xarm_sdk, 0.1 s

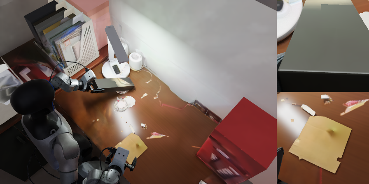R 160 -277 185, 74 34 -58, 38 -92 -6, 82. L 327 111 134, 79 -24 -56, -29 -96 0, 69. Camera -19 -541 1154, 38 39 -84, 71 -70 0
right.set_servo_cartesian([159.7, -277.1, 184.5, -173.7, -54.6, 17.2])
right.set_gripper_position(850)
left.set_servo_cartesian([327.3, 111.4, 133.9, -179.6, -56.0, -17.2])
left.set_gripper_position(716)

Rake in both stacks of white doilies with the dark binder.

right.set_servo_cartesian([159.7, -277.2, 184.5, -173.8, -54.6, 17.3])
left.set_servo_cartesian([326.1, 116.5, 131.7, -180.4, -55.5, -15.7])
left.set_gripper_position(681)
